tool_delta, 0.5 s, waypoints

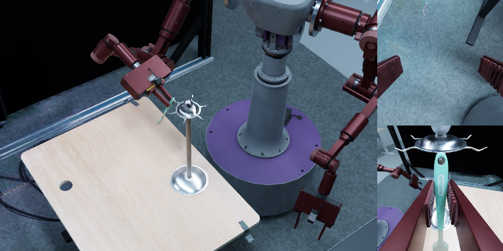R -67 1291 1317, 67 41 -62, -68 1 -74, 14. L 471 1837 1146, -25 88 -41, -86 0 52, 92. Base. Camera 1654, 0 73 68, 100 0 0

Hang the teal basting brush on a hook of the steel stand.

R499500507500506499495 L500500500500500500500
